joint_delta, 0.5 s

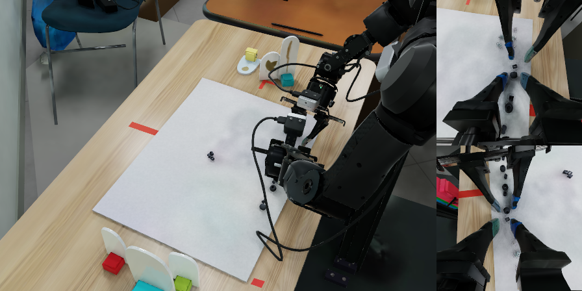R joints 22 47 -71 68 9 34 20, 202 -99 33, 10 73 -67, 99 -14 0, 19. L joints -24 -19 73 62 -13 -28 2, 209 -65 21, 7 -76 -65, -100 -8 -1, 25. Camera 58 711 870, 28 -63 -73, -91 -40 0

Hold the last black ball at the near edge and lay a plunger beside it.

R496525509534519506482499 L503473489551473493526501
